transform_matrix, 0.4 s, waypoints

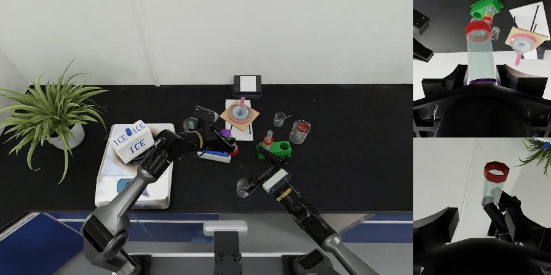R 267 -111 339, 78 61 15, -56 78 -27, 62. L 325 -26 363, 50 -63 -59, 61 74 -28, 39. Camera -117 17 998, 57 1 -82, 0 -100 -2
right matrix: 0.278 -0.562 0.779 0.267 -0.124 0.783 0.610 -0.111 -0.953 -0.266 0.148 0.339; gripper: 0.062
left matrix: -0.616 0.610 0.498 0.325 0.221 0.741 -0.634 -0.026 -0.756 -0.281 -0.591 0.363; gripper: 0.039

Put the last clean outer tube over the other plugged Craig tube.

right matrix: 0.265 -0.565 0.781 0.269 -0.119 0.785 0.608 -0.109 -0.957 -0.254 0.140 0.336
left matrix: -0.581 0.629 0.516 0.329 0.150 0.706 -0.692 -0.039 -0.800 -0.325 -0.505 0.385; gripper: 0.000
